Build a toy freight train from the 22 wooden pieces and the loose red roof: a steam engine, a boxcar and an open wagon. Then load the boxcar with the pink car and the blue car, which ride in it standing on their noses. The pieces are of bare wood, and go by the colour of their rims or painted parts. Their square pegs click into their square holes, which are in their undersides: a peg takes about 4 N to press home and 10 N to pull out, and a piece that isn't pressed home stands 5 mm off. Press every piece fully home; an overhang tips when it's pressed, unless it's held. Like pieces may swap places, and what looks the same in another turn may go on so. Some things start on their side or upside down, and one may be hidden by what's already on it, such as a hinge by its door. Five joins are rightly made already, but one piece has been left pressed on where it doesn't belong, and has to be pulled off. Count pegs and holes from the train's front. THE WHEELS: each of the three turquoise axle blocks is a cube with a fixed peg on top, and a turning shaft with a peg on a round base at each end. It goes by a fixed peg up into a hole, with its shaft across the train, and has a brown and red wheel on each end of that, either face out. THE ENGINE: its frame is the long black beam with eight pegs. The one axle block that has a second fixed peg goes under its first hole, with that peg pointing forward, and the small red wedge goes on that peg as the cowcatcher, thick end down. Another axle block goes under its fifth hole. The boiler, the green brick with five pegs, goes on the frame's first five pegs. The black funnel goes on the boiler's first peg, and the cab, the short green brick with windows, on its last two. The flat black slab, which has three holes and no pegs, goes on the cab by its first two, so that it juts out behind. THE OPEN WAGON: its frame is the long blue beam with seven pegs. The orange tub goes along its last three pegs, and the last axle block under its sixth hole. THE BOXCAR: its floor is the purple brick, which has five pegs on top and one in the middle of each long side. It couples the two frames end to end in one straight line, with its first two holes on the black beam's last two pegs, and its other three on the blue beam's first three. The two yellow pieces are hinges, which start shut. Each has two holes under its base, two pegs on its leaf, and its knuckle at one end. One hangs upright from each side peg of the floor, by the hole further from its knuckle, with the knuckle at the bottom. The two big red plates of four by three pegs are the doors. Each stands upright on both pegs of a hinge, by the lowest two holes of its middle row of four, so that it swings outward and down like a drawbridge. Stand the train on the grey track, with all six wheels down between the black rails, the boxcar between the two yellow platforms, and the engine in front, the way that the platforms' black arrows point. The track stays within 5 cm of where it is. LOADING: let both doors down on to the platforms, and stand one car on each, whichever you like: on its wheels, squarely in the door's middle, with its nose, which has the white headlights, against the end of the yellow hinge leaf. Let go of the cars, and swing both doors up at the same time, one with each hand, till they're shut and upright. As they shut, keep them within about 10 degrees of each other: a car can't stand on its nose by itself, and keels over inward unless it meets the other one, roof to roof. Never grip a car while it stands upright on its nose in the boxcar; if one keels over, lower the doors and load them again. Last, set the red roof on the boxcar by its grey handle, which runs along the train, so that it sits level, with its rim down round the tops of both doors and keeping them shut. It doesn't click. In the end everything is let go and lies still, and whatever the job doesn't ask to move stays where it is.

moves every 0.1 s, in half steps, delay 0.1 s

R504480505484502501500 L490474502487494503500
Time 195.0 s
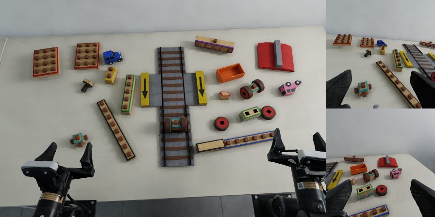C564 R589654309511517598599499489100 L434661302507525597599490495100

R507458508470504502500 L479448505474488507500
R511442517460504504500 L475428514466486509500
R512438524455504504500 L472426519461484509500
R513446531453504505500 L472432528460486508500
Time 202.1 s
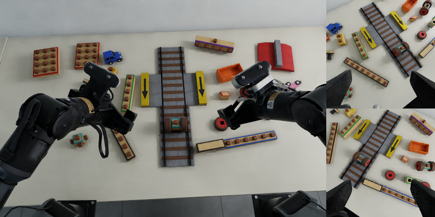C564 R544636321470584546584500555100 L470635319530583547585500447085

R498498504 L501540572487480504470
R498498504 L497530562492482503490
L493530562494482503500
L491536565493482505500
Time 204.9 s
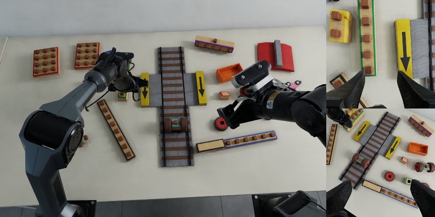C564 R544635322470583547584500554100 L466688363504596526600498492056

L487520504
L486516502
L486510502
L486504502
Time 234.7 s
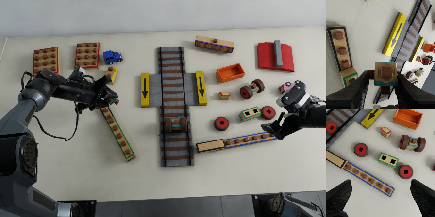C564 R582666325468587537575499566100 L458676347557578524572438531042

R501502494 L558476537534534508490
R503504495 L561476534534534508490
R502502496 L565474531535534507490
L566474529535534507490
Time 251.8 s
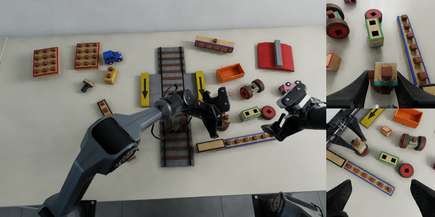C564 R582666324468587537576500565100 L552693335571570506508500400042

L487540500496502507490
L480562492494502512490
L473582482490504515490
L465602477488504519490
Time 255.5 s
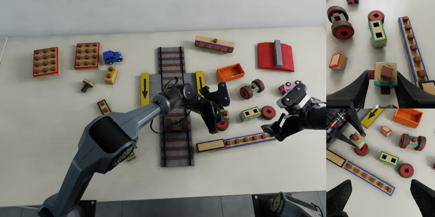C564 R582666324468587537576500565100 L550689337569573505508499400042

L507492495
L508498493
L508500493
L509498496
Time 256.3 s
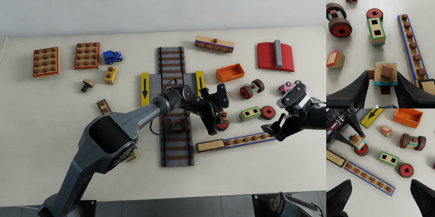C564 R582666324468587537576500565100 L550691336569573504507499400042

L509490500
L509490500
L509490500
L506492501
L504494500
L502494501
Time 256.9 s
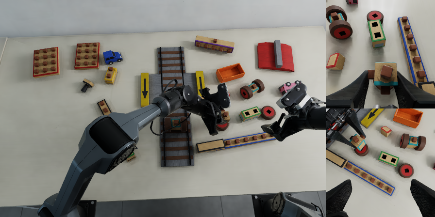C564 R582666324468587537576500565100 L551690336570571505508499400042

L500496500
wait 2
L500496500
L500494500
L502494501
L502494501
L502494501
L502494501
L503500499
L503506499
L503508499503500499490
L502510496
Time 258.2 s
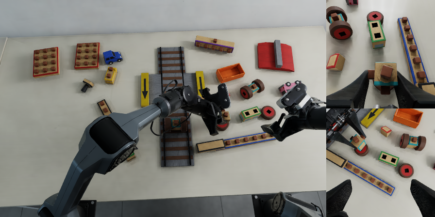C564 R582666324468587537576500565100 L551690336570571505508500400042

L500512496
L500510496
L500510496
L499508497
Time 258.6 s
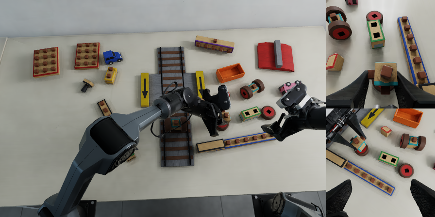C564 R582666324468587537576500565100 L551691335570571506508500400042

L499508497
L499508497
L498506499
L498506499
L498506499
L498506499
L498506499
L498506499
L498506499
L498504499
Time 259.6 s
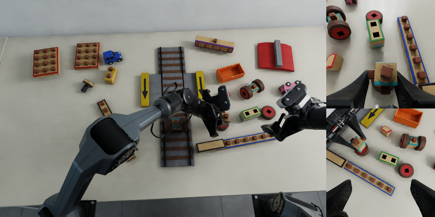C564 R582666324468587537576500565100 L551692335570571506508500400042

hold
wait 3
L500502500
L500506500
L500506500
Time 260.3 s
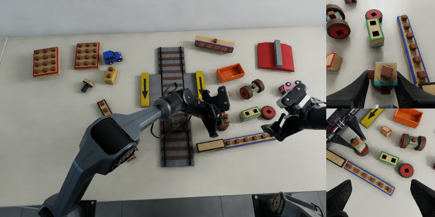C564 R582666324468587537576500565100 L551692335570571505508500400042

L500506500
L500506500
L500506500
L501508498
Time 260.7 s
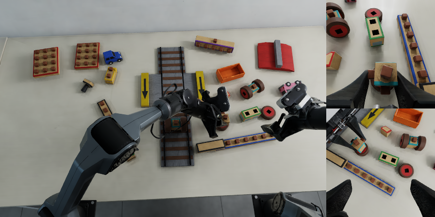C564 R582666324468587537576500565100 L551693335570571506508500400042

L499508497
L499508497
L500510496498500504490
L493524496497502505490
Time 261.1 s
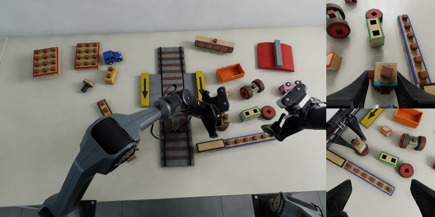C564 R582666324468587537576500565100 L551693335571570506508500400042

L488538498496502507490
L480560490494504512490
L475580483492504516490
L468600475490506520490
L461620471487506525490
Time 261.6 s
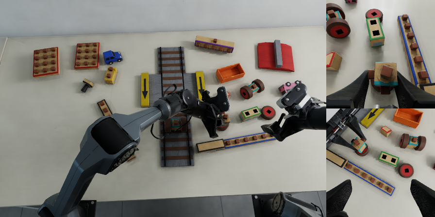C564 R582666324468587537576500565100 L551693335571570506508500400042

L460618473485506524490
L460616473486506522490
L460616473486506522490
L461616471488506523490
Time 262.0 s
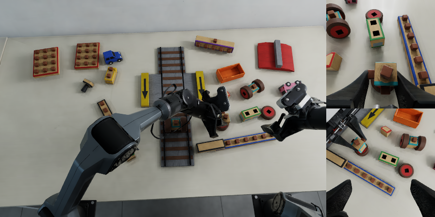C564 R582666324468587537576500565100 L551693335571570506508500400042

L478570486493502514490
L493526501497500505490
L495516502498500504490
L496506503501500503490
L496506500
L496506500
L496506500
L496506500
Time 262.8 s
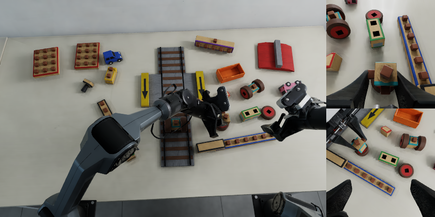C564 R582666324468587537576500565100 L551693335571570506508500400042

L495506502
L495506502
L496506500
L496506500
L496506500
L495506502
L496506500
L496506500
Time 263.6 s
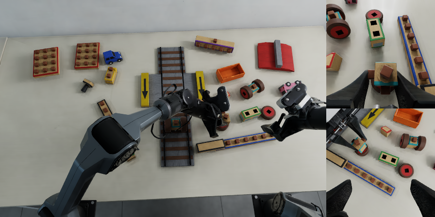C564 R582666324468587537576500565100 L551693335571570506508500400042

L496506500
L496506500
L496506500
L496506498
L496506498
L496484498
L496464498
L494450508
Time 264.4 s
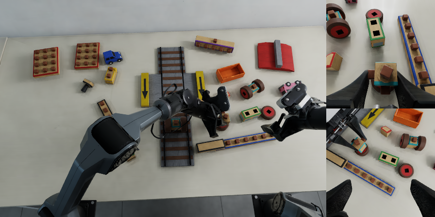C564 R582666324468587537576500565100 L551693336569572506508501400042

L494436517
L497452514
L498474508
L500492500
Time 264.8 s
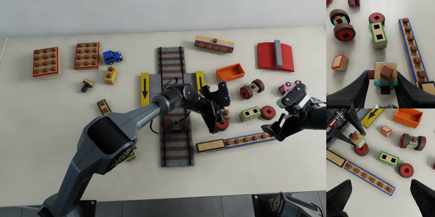C564 R582666324468587537576500565100 L550688337569572506508501400042

L503498495
L504504493
L506506492
L506502497
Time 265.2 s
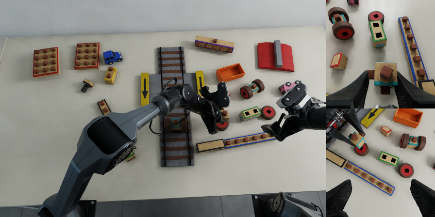C564 R582666324468587537576500565100 L550689336569572505507500400042

L505500498
L505496498
L505494498
L505494498
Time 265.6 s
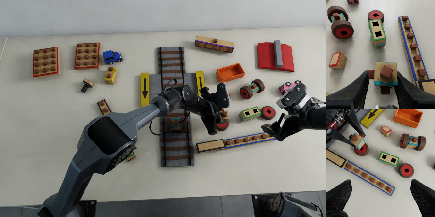C564 R582666324468587537576500565100 L550689336569572505507500400042

L505494498
L505494498
L504496500
L504496500
L504494500
L504496502
L504496502
L504494500
L504494500
L504494500
L504496500
L504494500
L504496502
L502496501
L502496501
L503502499
L504508500
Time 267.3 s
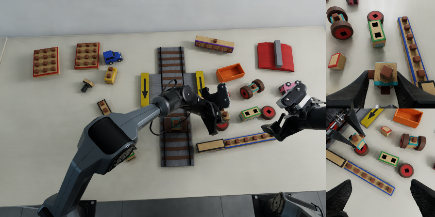C564 R582666324468587537576500565100 L550690336570572506508500400042

L504512497
L504512497
L502508496
L502506496
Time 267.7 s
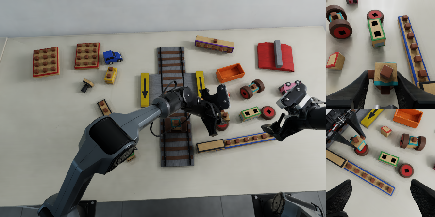C564 R582666324468587537576500565100 L550691336570571506508500400042

L504504497
L504504497
L504502497
L502502496
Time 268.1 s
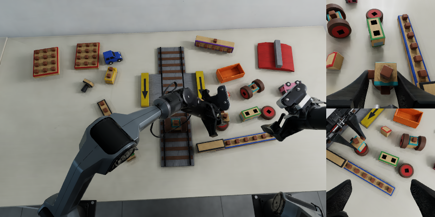C564 R582666324468587537576500565100 L551692335570571506508500400042

hold
hold
hold
hold
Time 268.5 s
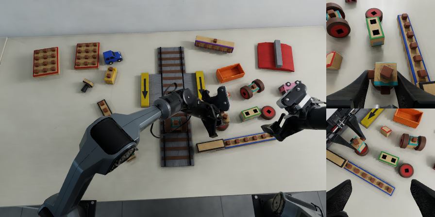C564 R582666324468587537576500565100 L551692335570571506508500400042

L502500501
L501502503498498499490
hold
L499504502
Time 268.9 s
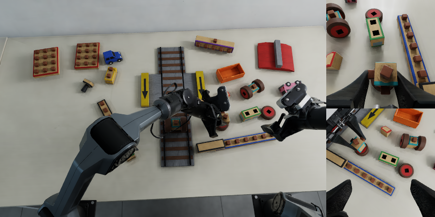C564 R582666324468587537576500565100 L551692335570571506508500400042

L499506502
L500508500
L500508500
L499508497
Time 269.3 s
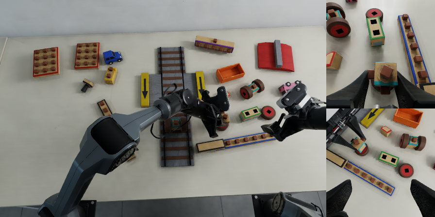C564 R582666324468587537576500565100 L551693335570571506509500400042

L499508497
L500508496499502502490
L495522497497502505490
L490536497496502507490
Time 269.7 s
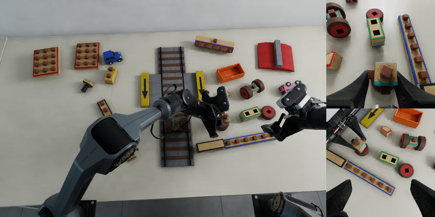C564 R582666324468587537576500565100 L551693335571571506509500400042

L482558491494504511490
L475578483492506516490
L469598477488506519490
L461618471485506524490
L463616472486506522490
L463614472486506522490
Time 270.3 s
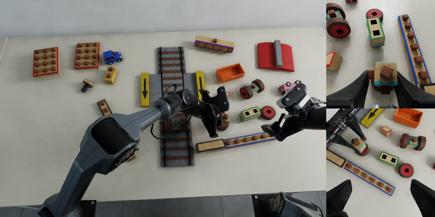C564 R582666324468587537576500565100 L551693335571570506508500400042

L463614472486506522490
L463614472486506522490
L479570485491504513490
L494526499497500505490
L496516500498500504490
L499506502499500502490
L497504501
L497504501
L497504501
L497506501
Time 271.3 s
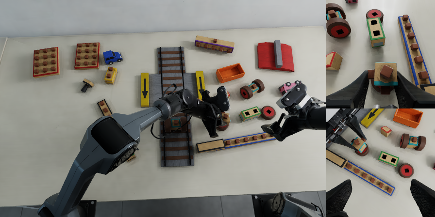C564 R582666324468587537576500565100 L551693335571570506509500400042

L497506501
L497506501
L497504501
L497504501
L497504501
